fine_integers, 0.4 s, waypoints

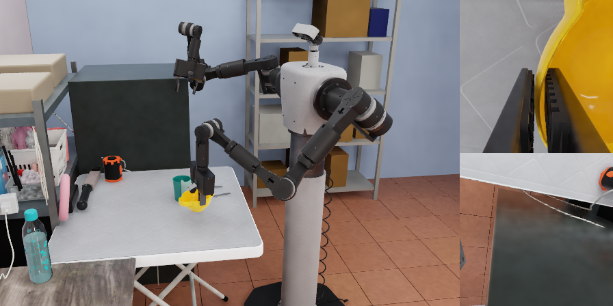R 464 -393 408, 25 3 -97, 97 2 25, 80. L 563 208 107, 0 -9 -100, 11 -99 9, 6. Camera 977 1683 861, -32 -88 -34, -94 34 0
46410,-39253,40783,20713,21187,2972,8000,56321,20816,10746,30452,1712,-86,613

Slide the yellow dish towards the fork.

46412,-39255,40767,20719,21189,2968,8000,54479,19618,11903,30336,2098,53,0
